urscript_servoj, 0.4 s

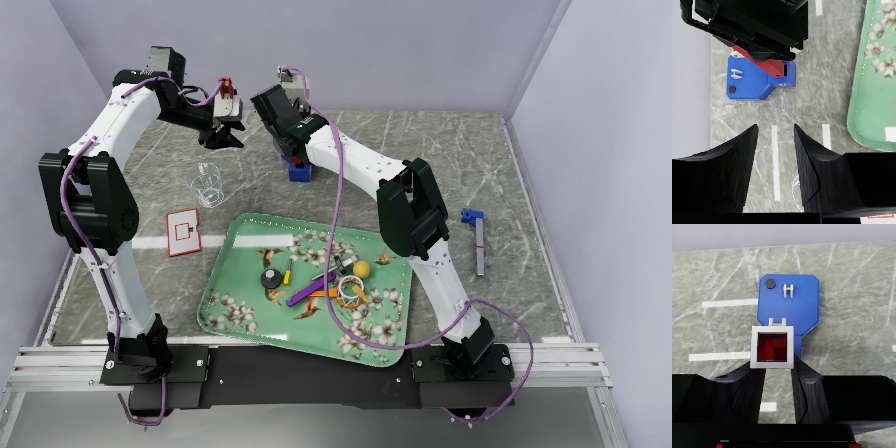R joints 42 132 119 -27 35 29, 493 43 164, 85 1 -53, -2 -100 -4, 24. L joints -5 113 105 -57 53 84, 447 157 208, 18 -81 -55, -94 1 -33, 37. Camera -197 -38 878, 53 -2 -85, -1 -100 1
servoj([0.7373, 2.3007, 2.0782, -0.4784, 0.6193, 0.5031]) # right
rq_move(184) # right
servoj([-0.0928, 1.9758, 1.8258, -0.9941, 0.9302, 1.4677]) # left
rq_move(146) # left

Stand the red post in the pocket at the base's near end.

servoj([0.7419, 2.3098, 2.0476, -0.4249, 0.6903, 0.4916]) # right
rq_move(224) # right
servoj([-0.0933, 2.4911, 2.3700, -1.1852, 1.1884, 1.2952]) # left
rq_move(144) # left
